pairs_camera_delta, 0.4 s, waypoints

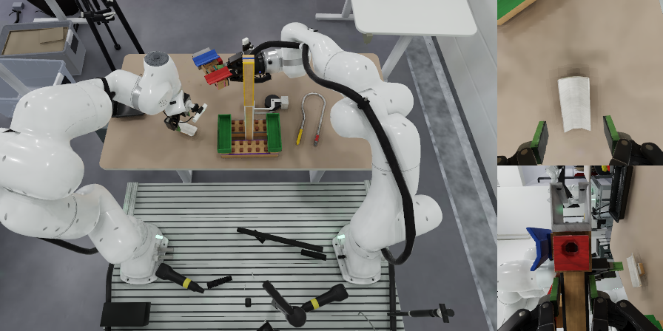R -106 -354 1097, -97 22 -12, -2 40 92, 32. L -261 -173 1145, 0 41 91, -43 83 -37, 67. Camera 1043, -1 -41 -91

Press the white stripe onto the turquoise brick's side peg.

R: position x=+0 y=+0 z=+0 grip=-31 | L: position x=+2 y=+15 z=+32 rotation rx=+0.1 ry=+0.3 rz=-0.1 grip=-1
